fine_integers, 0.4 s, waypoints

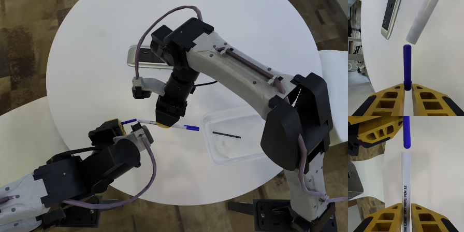R 220 43 118, -54 37 -76, 79 -8 -60, 8. L 210 156 104, 79 -5 -61, -59 -34 -73, 6. Camera 40 9 710, 31 1 -95, 2 -100 0
22017,4277,11838,-19067,-15421,2603,779,21029,15601,10364,-20033,14428,-10248,622

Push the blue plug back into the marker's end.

22016,4273,11824,-19060,-15404,2609,0,20868,14973,10444,-20015,14447,-10308,0
